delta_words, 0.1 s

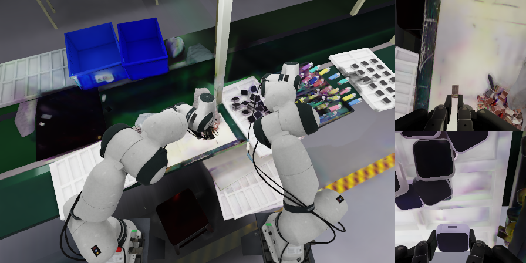R 508 1060 715, 13 93 -35, 93 1 36, 47. L 32 1072 605, 0 100 -2, -52 2 85, 13. Camera 1147, -2 86 51, 100 2 0

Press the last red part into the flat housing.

R left 54 up 37 near 2 tipaway 3 ccw 4 tipleft 9 close 39 L left 10 up 32 near 5 tipnear 6 ccw 2 tipright 2 close 13
